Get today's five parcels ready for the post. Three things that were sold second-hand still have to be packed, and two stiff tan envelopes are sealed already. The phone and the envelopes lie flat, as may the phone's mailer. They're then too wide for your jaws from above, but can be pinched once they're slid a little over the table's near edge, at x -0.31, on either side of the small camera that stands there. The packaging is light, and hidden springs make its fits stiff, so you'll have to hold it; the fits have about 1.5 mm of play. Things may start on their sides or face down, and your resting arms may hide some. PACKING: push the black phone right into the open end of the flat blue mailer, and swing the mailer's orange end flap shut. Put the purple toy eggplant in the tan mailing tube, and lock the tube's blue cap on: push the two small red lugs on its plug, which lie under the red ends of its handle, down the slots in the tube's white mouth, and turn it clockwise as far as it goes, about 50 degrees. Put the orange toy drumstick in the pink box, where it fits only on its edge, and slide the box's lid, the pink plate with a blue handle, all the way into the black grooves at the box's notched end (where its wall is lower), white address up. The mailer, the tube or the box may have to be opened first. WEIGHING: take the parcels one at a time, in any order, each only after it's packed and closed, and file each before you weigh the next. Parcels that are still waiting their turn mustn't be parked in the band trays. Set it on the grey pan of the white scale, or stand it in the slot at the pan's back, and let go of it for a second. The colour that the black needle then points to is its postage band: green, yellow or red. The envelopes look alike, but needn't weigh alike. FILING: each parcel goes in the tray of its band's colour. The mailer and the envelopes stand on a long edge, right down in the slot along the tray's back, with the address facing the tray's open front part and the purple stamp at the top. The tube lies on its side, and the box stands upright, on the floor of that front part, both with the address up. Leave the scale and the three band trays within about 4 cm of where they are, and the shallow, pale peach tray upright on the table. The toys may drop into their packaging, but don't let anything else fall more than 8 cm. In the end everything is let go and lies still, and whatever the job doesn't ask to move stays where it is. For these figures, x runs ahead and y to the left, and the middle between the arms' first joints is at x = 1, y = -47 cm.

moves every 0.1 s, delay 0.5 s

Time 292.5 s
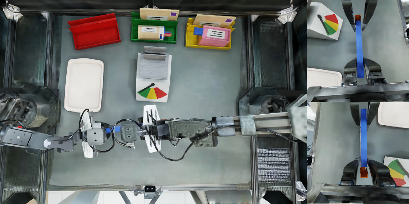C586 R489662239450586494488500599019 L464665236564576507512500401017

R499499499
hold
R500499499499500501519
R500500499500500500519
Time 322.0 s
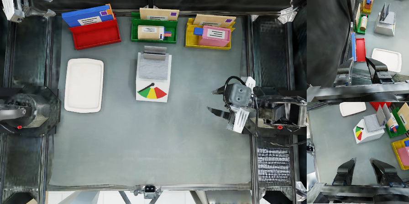C586 R548635262441579518530501595041 L424627333560578513521501402039

hold
hold
hold
hold
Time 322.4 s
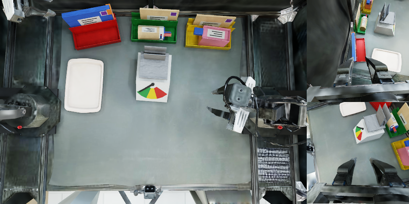C586 R548635262441579518530501595041 L424627333560578513521501402039

done
